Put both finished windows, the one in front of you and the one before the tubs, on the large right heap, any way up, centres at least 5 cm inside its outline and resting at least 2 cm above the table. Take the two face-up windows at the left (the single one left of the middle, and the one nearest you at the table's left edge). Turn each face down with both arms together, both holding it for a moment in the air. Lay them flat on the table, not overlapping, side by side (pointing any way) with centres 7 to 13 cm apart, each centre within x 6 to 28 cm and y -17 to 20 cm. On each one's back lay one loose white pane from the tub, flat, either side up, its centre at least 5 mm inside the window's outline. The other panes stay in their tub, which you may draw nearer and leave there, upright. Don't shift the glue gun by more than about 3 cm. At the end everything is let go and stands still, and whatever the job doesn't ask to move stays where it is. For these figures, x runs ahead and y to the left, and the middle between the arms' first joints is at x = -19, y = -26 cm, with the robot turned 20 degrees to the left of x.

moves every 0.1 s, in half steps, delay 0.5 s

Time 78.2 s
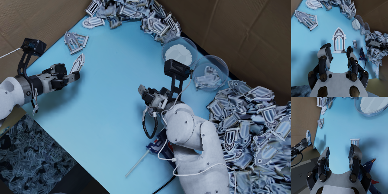C572 R502726331457563565577563490063e546697212 L451722340567555551574441466046e376681235

R493484483507504534500 L554486458487502464490
R491480484507504534500 L556486457487502464490
R491480484508504536500 L554490458486502467490
R491480484508504536500 L554490458486502467490
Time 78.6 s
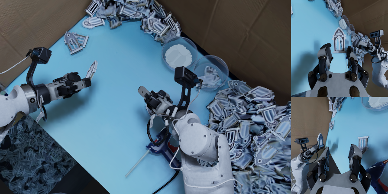C572 R500720328445545570559581494063e543700205 L461717333579540546556422471046e381686230

R491484484507504534500 L554488458486502467490
R486484486507504532500 L550490460487502469490
R484488492505504528500e462500487 L544492465489502472490e543516474
R484490493505502522500 L535496470491502478490e538514478
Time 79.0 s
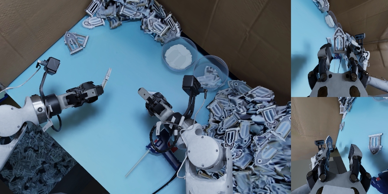C572 R499714325438525574537593500063e538702199 L473713325588522542534409477046e387690224

R480496498502502514500 L517498484495500487490
R476500504501500508500 L506504493
R474498504 L501504497
R480498504500500504500 L501504497
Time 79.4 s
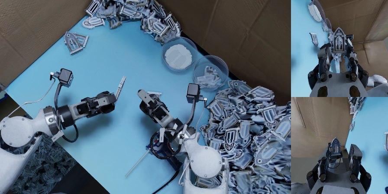C572 R497710323436506577516599505063e533703195 L483710318592505539512402485046e393692220

R484496502
R484498502502500504500
R486500502
R486502502
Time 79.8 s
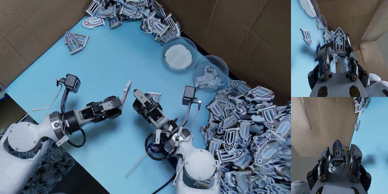C572 R493709324436501577509599506063e529703195 L485710316592501539507401487046e397694218

R486498502501500502500
R489498500
R493500499e511502500
Re513502499
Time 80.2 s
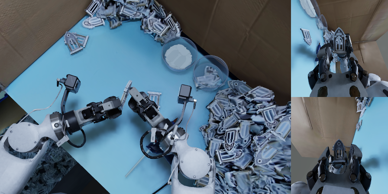C572 R490708325437499578506600507063e527702196 L485710316592501539507401487046e397694218

R499504498
R500502500
hold
hold
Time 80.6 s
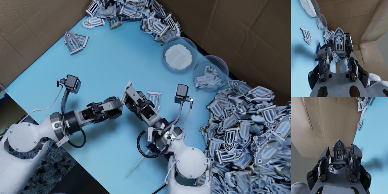C572 R489708325437498578505600507063e526702196 L485710316592501539506401487046e397694218

R499500498498500501460
R499500498500500500460
R499500498501500502460
R499500498501500502460
R500500500500500500460
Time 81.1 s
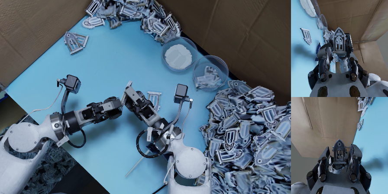C572 R488708325437498578506600507063e528702196 L485710316592501539506401487046e397694218

R500500500500500500460
hold
hold
hold
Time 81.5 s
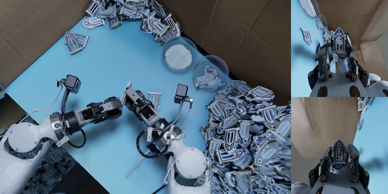C572 R488708325437498578505600507048e528702196 L485710316592501539506401487046e397694218

hold
L498500501500500500515
L498500501500500500515
L487500505501500502513
L474498511
L457500522502500504500
L448504530503500507500
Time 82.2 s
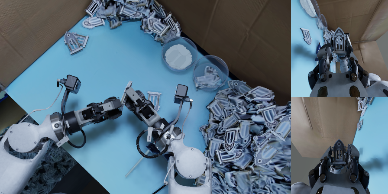C572 R488708325437498578505600507048e528702196 L485710316592501539506401487046e397694218

R499510503496498491490 L458504541509500518500
R498518505493498479490 L473502546515500526500
R499522507492496469490 L484500545516500528500
R499526509492496464490 L488498544516500528500
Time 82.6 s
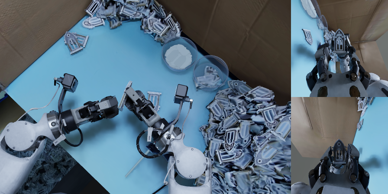C572 R488708325437498578505600507048e528702196 L481710317592502539507401487060e395693219

R500526511492496464490 L490498543516500528500
R500526511492496464490 L493498542516500528500
R500526511492496464490 L493498542516500528500
R500526511491496463490 L493498540516502528500
